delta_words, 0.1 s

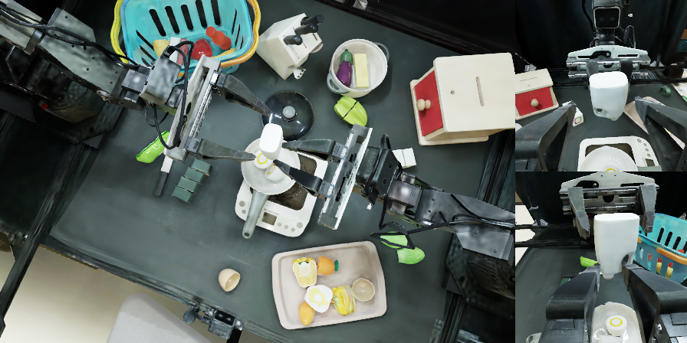R 42 480 95, -93 9 37, 37 0 93, 20. L 1 456 122, 94 0 -34, -34 0 -94, 60. Camera 706, 1 99 15, 100 -1 0

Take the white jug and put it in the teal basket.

R close 20 L right 11 up 6 near 7 tipright 1 open 1
